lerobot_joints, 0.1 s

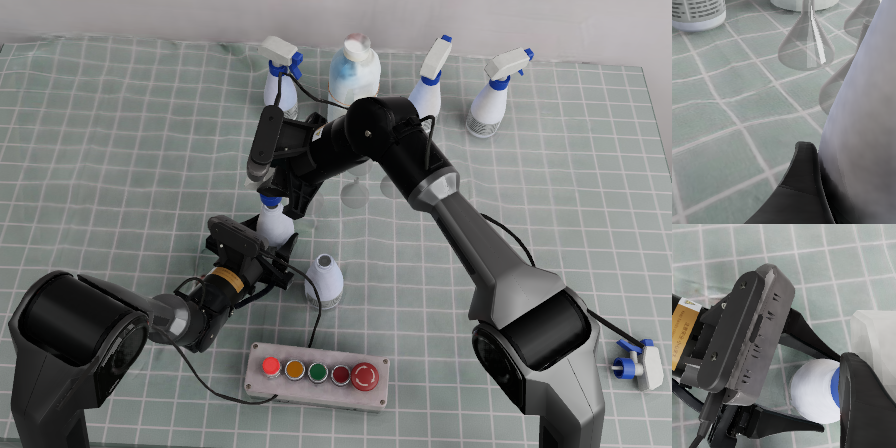R joints 32 119 -117 29 65 -54, 388 77 198, 11 63 -77, 98 -17 0, 26. L joints -28 113 -35 2 -56 0, 387 82 43, 83 -44 -34, -47 -88 0, 56. Camera -2 3 861, 44 -2 -90, 2 -100 3
{"right_j1.pos": 32.2, "right_j2.pos": 119.1, "right_j3.pos": -116.5, "right_j4.pos": 28.9, "right_j5.pos": 64.7, "right_j6.pos": -53.7, "right_grip.pos": 26, "left_j1.pos": -28.4, "left_j2.pos": 113.4, "left_j3.pos": -34.8, "left_j4.pos": 1.8, "left_j5.pos": -56.1, "left_j6.pos": 0.2, "left_grip.pos": 56}

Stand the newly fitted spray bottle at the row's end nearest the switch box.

{"right_j1.pos": 32.2, "right_j2.pos": 118.2, "right_j3.pos": -113.3, "right_j4.pos": 29.5, "right_j5.pos": 62.5, "right_j6.pos": -55.2, "right_grip.pos": 14, "left_j1.pos": -28.4, "left_j2.pos": 113.4, "left_j3.pos": -34.8, "left_j4.pos": 1.8, "left_j5.pos": -56.1, "left_j6.pos": 0.2, "left_grip.pos": 46}
